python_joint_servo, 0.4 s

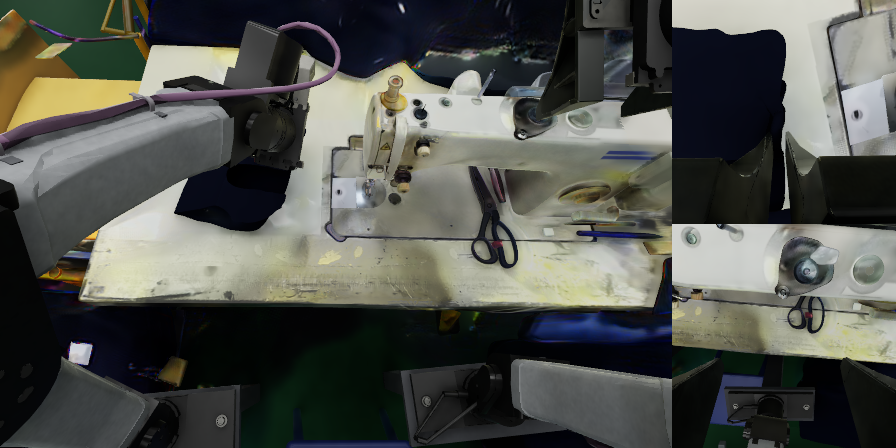R joints -11 85 110 -88 -6 -9, 272 -269 316, 46 1 -89, 1 -100 -1, 87. L joints -27 104 70 -21 -1 -8, 384 33 76, 52 -24 -82, -33 -94 6, 9. Camera 60 3 564, 38 -7 -92, -8 -100 4
right.servo_j([-0.189, 1.488, 1.916, -1.532, -0.098, -0.164])
right.gripper.move(0.087)
left.servo_j([-0.477, 1.820, 1.224, -0.368, -0.026, -0.146])
left.gripper.move(0.009)

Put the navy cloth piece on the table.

left.servo_j([-0.405, 1.651, 0.982, -0.371, 0.305, 0.262])
left.gripper.move(0.000)
